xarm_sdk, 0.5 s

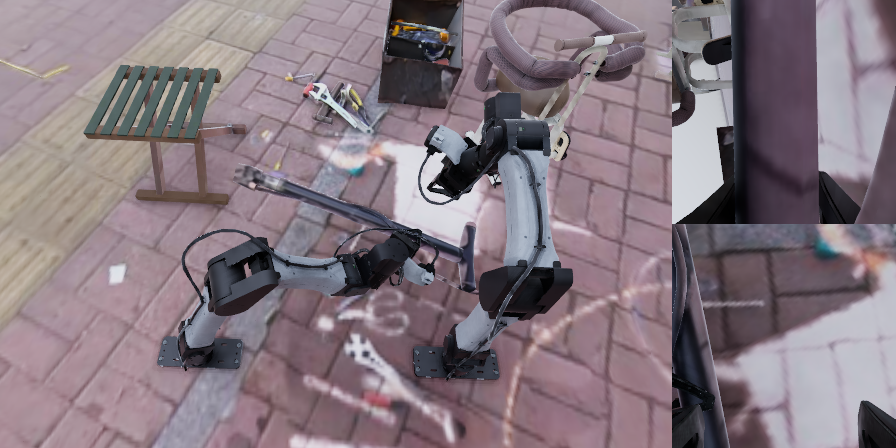R 343 -240 296, 34 44 -83, 88 -46 11, 75. L 270 -208 131, 71 -62 -33, -23 24 -94, 36. Camera -183 -34 963, 51 2 -86, 4 -100 -1
right.set_servo_cartesian([342.8, -239.9, 295.8, 172.2, -32.7, 66.4])
right.set_gripper_position(648)
left.set_servo_cartesian([270.5, -208.4, 131.3, -109.4, 2.0, -131.4])
left.set_gripper_position(312)

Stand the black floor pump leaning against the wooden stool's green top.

right.set_servo_cartesian([351.1, -243.6, 285.0, 171.9, -31.6, 65.6])
right.set_gripper_position(652)
left.set_servo_cartesian([270.4, -208.3, 146.9, -107.7, 1.6, -131.2])
left.set_gripper_position(0)
